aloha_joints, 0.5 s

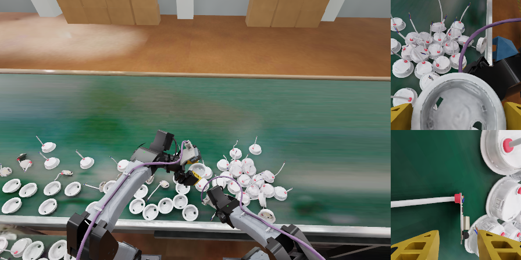R joints 33 76 30 -23 26 -36, 247 -155 47, 51 -19 -84, 76 -37 54, 30. L joints -21 86 80 -50 49 38, 287 -11 282, 8 -84 -54, -97 -18 13, 73. Camera -72 -12 902, 68 2 -74, 3 -100 1
[-0.365, 1.492, 1.398, -0.867, 0.857, 0.670, 0.78, 0.576, 1.330, 0.527, -0.409, 0.451, -0.633, 0.32]

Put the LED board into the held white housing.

[-0.365, 1.492, 1.398, -0.867, 0.857, 0.670, 0.64, 0.580, 1.334, 0.506, -0.382, 0.483, -0.641, 0.32]
